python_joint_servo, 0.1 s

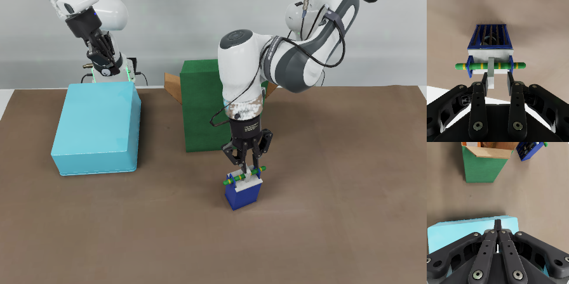R joints -15 -49 19 -147 39 114 -100, 375 -263 301, 27 38 -88, 96 -6 27, 1. L joints 11 27 -57 -98 46 116 101, 614 97 174, 32 16 -94, -37 93 3, 34. Camera 1052 -30 889, -59 4 -81, 4 100 2
right.servo_j([-0.259, -0.856, 0.326, -2.574, 0.687, 1.982, -1.745])
right.gripper.move(0.001)
left.servo_j([0.200, 0.474, -0.998, -1.710, 0.811, 2.025, 1.759])
left.gripper.move(0.034)

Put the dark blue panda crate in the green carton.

right.servo_j([-0.260, -0.849, 0.326, -2.568, 0.686, 1.980, -1.744])
right.gripper.move(0.000)
left.servo_j([0.180, 0.512, -0.987, -1.687, 0.822, 2.044, 1.738])
